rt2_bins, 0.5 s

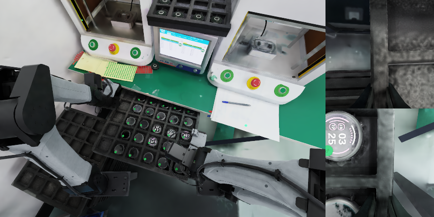R 122 -130 -39, 34 -14 -93, -28 -96 4, 15. L 368 244 -51, 35 -17 -92, -29 -96 7, 15. Camera 52 2 569, 42 0 -91, 0 -100 0

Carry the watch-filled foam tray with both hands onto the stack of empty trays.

0 128 128 128 127 129 127 255 126 128 127 128 130 128 255
